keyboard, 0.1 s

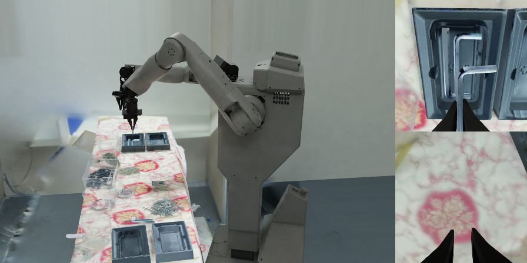R -433 739 2410, -15 97 -16, -93 -9 36, 18. L -339 765 2154, -2 100 6, 99 1 15, 6. Base. Head 22 56. Camera 866, 0 34 94, 100 0 0

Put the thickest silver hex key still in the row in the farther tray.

R> x1 L> d2 f14 w3 x4
